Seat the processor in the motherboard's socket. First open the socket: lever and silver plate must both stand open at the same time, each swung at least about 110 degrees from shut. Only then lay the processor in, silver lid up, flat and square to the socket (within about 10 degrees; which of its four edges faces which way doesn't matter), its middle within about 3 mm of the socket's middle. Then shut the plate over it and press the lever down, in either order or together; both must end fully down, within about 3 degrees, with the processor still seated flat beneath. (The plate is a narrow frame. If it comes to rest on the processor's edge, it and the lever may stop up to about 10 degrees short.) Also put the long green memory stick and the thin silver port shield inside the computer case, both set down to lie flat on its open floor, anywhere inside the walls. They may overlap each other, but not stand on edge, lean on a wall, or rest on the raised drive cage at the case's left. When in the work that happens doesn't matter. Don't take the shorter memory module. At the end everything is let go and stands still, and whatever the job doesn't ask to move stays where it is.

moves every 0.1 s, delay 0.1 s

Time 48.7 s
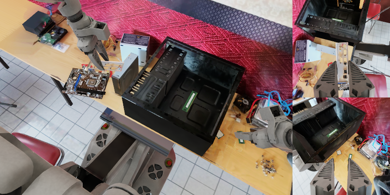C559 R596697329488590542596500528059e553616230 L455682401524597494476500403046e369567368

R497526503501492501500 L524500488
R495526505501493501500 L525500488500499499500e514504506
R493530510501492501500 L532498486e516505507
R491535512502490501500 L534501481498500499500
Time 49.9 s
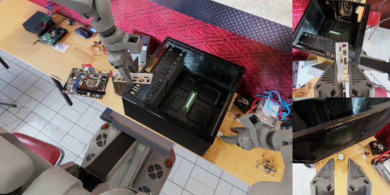C559 R590726338473587542583500555059e557620247 L487683385528596495478501402046e392567370

R501498501 L527498486
R501498501 L528498485
R501498502 L534497482498499498500
R501498502 L539498479498499498500
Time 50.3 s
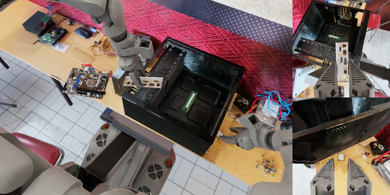C559 R590726338473587542583500555059e557620247 L497683379528596495479501402046e401567369

R500498502 L528499485
R500498501 L528498483
R500499501 L534497480498500498500
L539497477498500497500
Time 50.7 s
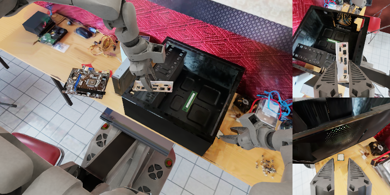C559 R590726339473587542583499555059e557620247 L508683374529596495480501402046e410568367

L529498483
L530497482e523500487
Re501496504 L536497479498499498500e528501483
Re501495504 L541496476499500497500
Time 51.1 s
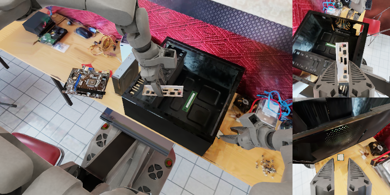C559 R590726339473587542583499555059e557620247 L518683369530595495481500402046e419569363

R501498501 L531496482
L530502481
L534508479498499499500
L538512474
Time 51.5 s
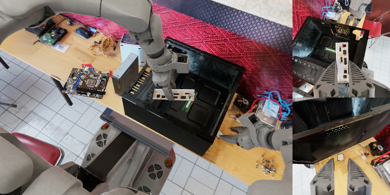C559 R590725339473587542583499556059e557619247 L529684364531595496482502402046e429571357

L525507480
L513517487498501501500
L508528493498500503500
L509536493498500503500
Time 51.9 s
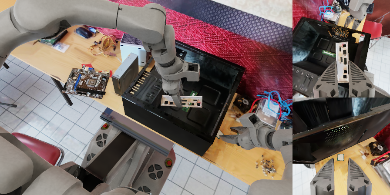C559 R590725339473587542583499555059e557619247 L536691360530595496482501402046e438577352

L508524492
L507524492499500502500
L508530495499500502500
L507537493499501503500
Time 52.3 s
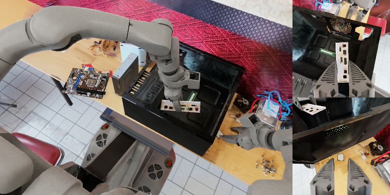C559 R590726339473587542583499555059e557619247 L536703361525597497482501402046e444585348

L507525492
L508524490498500502500
L507530494498500502500
L506535491498500503500e517538480
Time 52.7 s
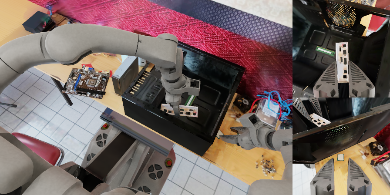C559 R590726339473587542583499555059e557619247 L537715362521598498482502402046e450594343

L507526489
L503525486497499501500
L503522491
L505519492498500500500
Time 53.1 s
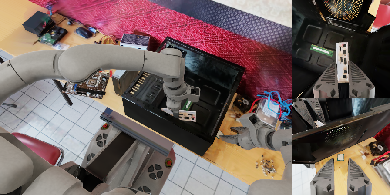C559 R590726339473587542583499555059e557619247 L537724362518598498482502402046e454604338

L505511491
L502511489497499501500
L502511491497499501500
L501512491497499501500
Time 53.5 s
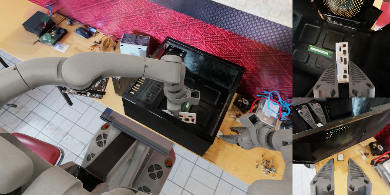C559 R590726339473587542583499555059e557619247 L538729362518598499481503402046e455609337

L500508491497499501500
L500507491497499501500
L501507493497499500500
L500507493497499500500
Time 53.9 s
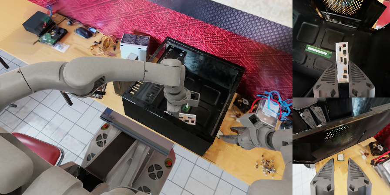C559 R590726339473587542583499555059e557619247 L538732361517598499481502402046e455612338

L501506493497499500500
L502506493
Re501496503 L502505493
Re501496503 L502503493
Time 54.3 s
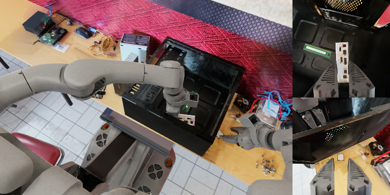C559 R590726338473587542583500555059e557619247 L538734362517598499481502402046e455614339

R501498503 L502502493e499505503
L502501493
L498504491497499501500
L499503493497499501500
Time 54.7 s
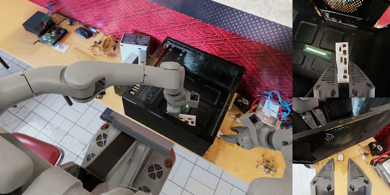C559 R590725339473587542583499555059e557618248 L538735361518598499481502402046e454615339

L500501493
L501500496
hold
hold
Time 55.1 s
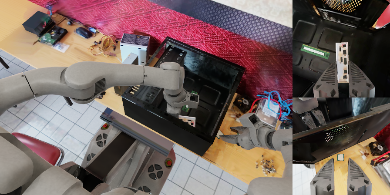C559 R590726339473587542583499556059e557618248 L538735360518598497482500402046e454616339

hold
hold
hold
hold
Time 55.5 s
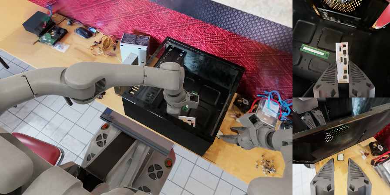C559 R590726339473587542583499555059e557618248 L538735360518598496482500402046e454616340

R499501501500500500495 L500500500500500500520
R498503502500500500495 L500500500500500500520
R497505502 L500500500500500500514
R496506501
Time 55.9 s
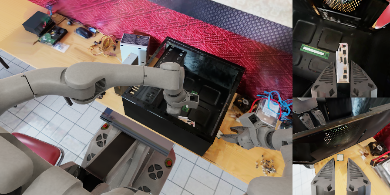C559 R590726340473587542583499555053e557618248 L538735360518598496482500402064e454616340

R496506502
R496506502
R497505503
R497504504
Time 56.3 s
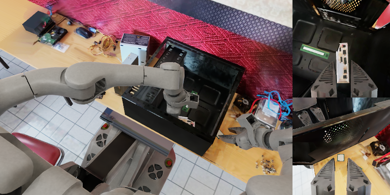C559 R589728340473587542583499555053e557618249 L538735360518598496482500402065e454616340

R497504504
R497504504
R497504504
R498504504
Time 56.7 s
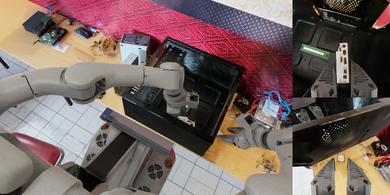C559 R589730340473587542583499555053e557619250 L538735360518598496482500402065e454616340

R497504504
R497504504
R497504504
R497504504
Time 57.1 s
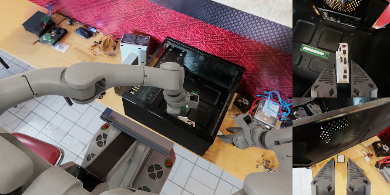C559 R588732341473587542583499555053e557620251 L538735360518598496482500402065e454616340

R497504504
R497504504
R497504504
R498503504
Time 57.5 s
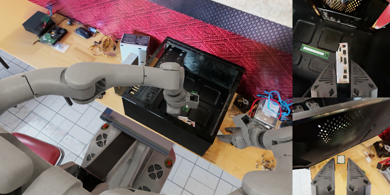C559 R587734342473587542583499555053e557621251 L538735360518598496482500402065e454616340

R498503503
R498504503
R498505503
R498503503
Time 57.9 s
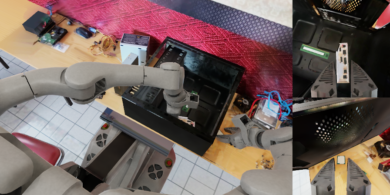C559 R587735343473587542583499555053e557622252 L538735360518598496482500402065e454616340

R498503503
R499504503
R499504502
R499503501
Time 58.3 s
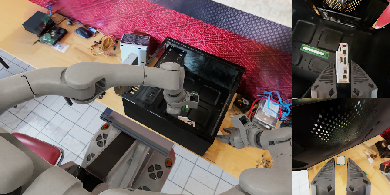C559 R587737343473587542583499555053e557622253 L538735360518598496482500402065e454616340

R499501502
R499500502
R500500500
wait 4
R499499500
hold
hold
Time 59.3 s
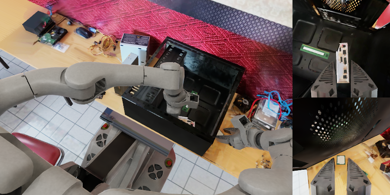C559 R587737343473587542583499555054e557623253 L538735360518598496482500402065e454616340

hold
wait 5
R501500500500500500475
R500500500500500500475
R500500500500500500490
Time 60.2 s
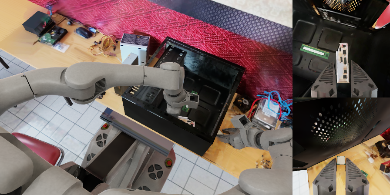C559 R587737343473587542583499555036e557623253 L538735360518598496482500402065e454616340

R500501500500500500495
R501501500500500500495
R500500500500500500495
R499500500500500500505
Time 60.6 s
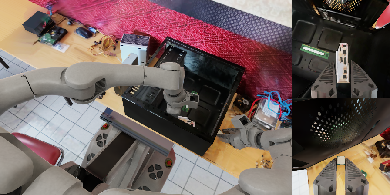C559 R587737343473587542583499555034e557623253 L538735360518598496482500402065e454616340

hold
hold
hold
L500485500
L500470500
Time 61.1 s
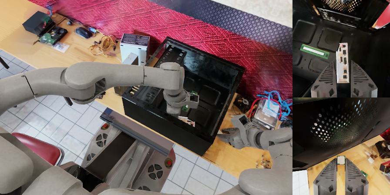C559 R587737343473586542583499555034e557623253 L538734359518598496482500402065e454615340

L500475502
L500474503500500497500e483490531
L499468499499500495500e476490541
L496463504500500495500
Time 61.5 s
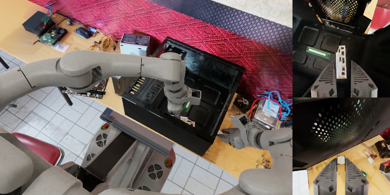C559 R587737343473587542583499555034e557623253 L539723358520598495481499402065e450611349

L497477506
R502485496 L497469503500499496500
R504470493 L498453498499499494500
R507454491499503500500 L496440505500500492500
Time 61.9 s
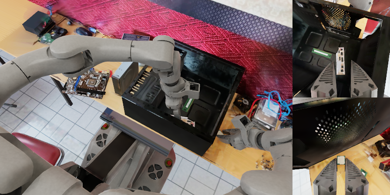C559 R587734341473587541583500555034e557621251 L538711357526596494482499402065e441606360

R508447487499506499500 L495439508500500492500
R508448490499507499500 L485455513500499494500
R507452494500507499500 L477471516501499496500
R507457492500506498500e494492476 L472480517
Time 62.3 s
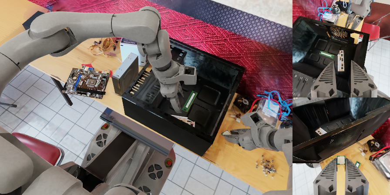C559 R590718335477589540587501549034e556612241 L534691358535593493482499402065e430596369

R505470496500504499500e495498483 L480486512e476484510
R503469497500505500500 L478494513
R502467492499506499500 L474495515
R503460491499506499500 L468498517
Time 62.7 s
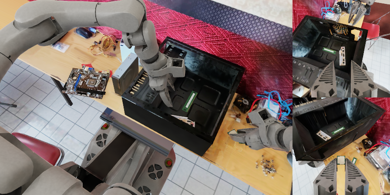C559 R591708331480590539590501544034e555610235 L526687362535593494482500402065e421592374

R502469497501504499500 L477500512e476485505
R493473501501504499500 L475500511e477481503
R482472502499505500500 L475492515
R478465505499505500500 L468495517500500500500
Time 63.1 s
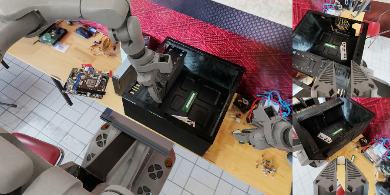C559 R590696328485591538593500536034e552609229 L514687368535593494482500402065e409588377

R486476504 L478499513e480489501
R481487509 L477500513e480486499
R471495512 L476495514
R463496515 L470496518
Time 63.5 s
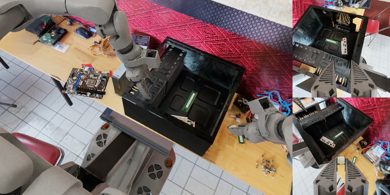C559 R583688330487592538594500533034e552608228 L503687373534594493481500402065e399585379

R475496511 L478498512
R476496513 L477499512500499501500e481487496
R470497516 L472500514e477484494
R464500515 L472493519
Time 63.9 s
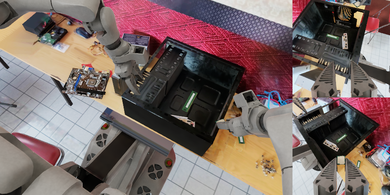C559 R572687335487591539594500533034e552608228 L492688378533594493482499402065e389583379

R475501509 L481494513
R475502509 L479498511
R469501513 L473499513e476492494
R464502514 L468499516500500500500e473491492
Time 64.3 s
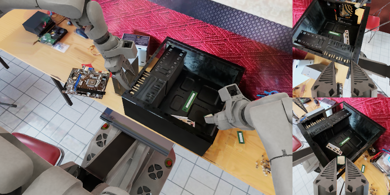C559 R561687341487591539595500533034e553605231 L481688383533594494482499402065e379581378

R475503508 L482493513
R475503508 L481495511
R469500513e502482514 L473498513500500500500
R464501514e502480517 L468498515
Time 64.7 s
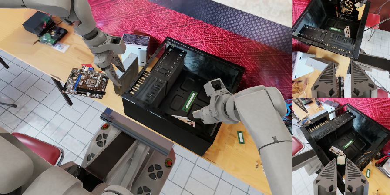C559 R550687345487591539595500532034e554602235 L471687388532594494482500402065e370580375

R476501510 L480498510
R475500511 L480498510500500500500
R468500515 L473500513e480499491
R463501516 L469499515
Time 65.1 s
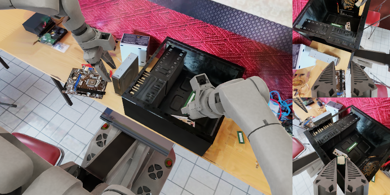C559 R539687350487591538595500532034e554596240 L460688393531595494482499402065e362581373

R474502510 L482495511
R474501511 L481498510501500500500
R468500515 L474503512
R463500517 L470503514
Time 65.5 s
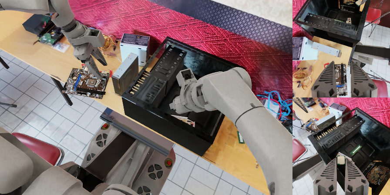C559 R528687355487591538595500532034e555591247 L450688398530595494482500402065e354582370

R473501511 L480500509
R473501512e500497521 L481501509500500500500
R467500515e499497526 L474505511
R462503514 L470507514500500501500
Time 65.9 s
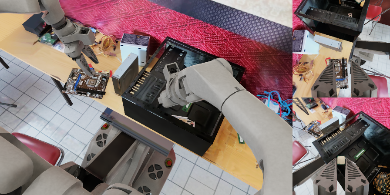C559 R518687361487591539595500533034e554587255 L439690403529596495482500402065e348584367

R473503510 L480503510
R473502512 L481504509500500501500
R467501515 L475508511
R462500517 L470510513501500501500
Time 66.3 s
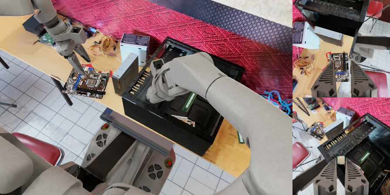C559 R508688364487592538594500533034e553585263 L430692406527596495482500402065e343587365

R473500512e495500523 L480507509
R473501512e494503524 L481507509500500501500
R468503513 L475511511e494503495
R462502516 L470513513500500502500
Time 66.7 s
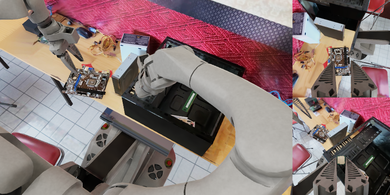C559 R496687370487591538594500533034e549583274 L418698411524597495482499402065e339591362

R473501512 L484501514
R473501513 L482505511501500501496
R468501516500501501500 L474512510
R462501519e485507533 L470514512501500501500
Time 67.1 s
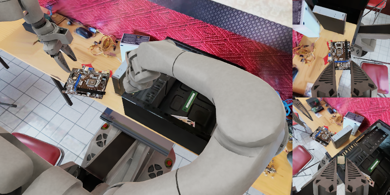C559 R485688375487592538595500533034e545581284 L408701415521598495482499402063e336593360

R472502513e490509524 L482506510
R473505511 L485499517503500500500
R468504515500502501500 L477507516502500502500
R462502520 L471512515
